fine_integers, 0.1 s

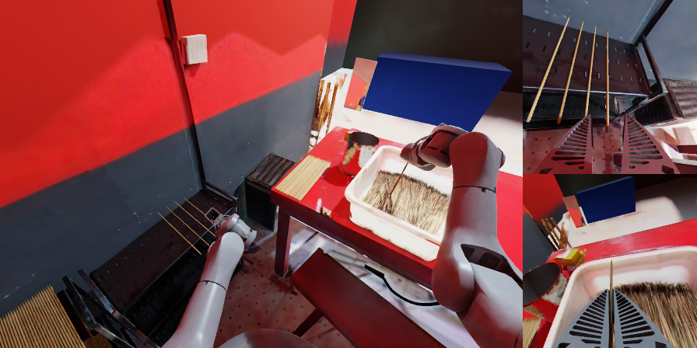R 718 -541 180, 70 -39 -60, -62 -75 -23, 5. L 591 179 -84, 59 26 -76, 71 -61 34, 53. Base. Camera 55 26 642, 78 0 -63, 0 -100 0
71778,-54129,18024,25060,-10654,13505,466,59063,17933,-8382,25693,13631,10632,5345,0,0,0

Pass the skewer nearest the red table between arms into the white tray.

71864,-53981,17884,25089,-10638,13527,0,59136,18184,-8504,25673,13682,10624,2612,-1,0,1
